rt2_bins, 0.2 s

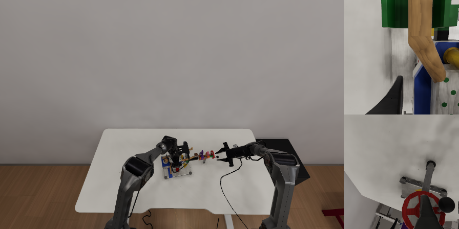R 409 -199 105, 15 70 -70, -92 -16 -35, 34. L 379 64 120, 3 -16 -99, -99 -17 -1, 83. Camera -49 76 1019, 67 2 -75, 1 -100 -2

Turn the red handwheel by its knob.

0 128 128 128 128 128 128 193 128 128 128 128 128 128 68
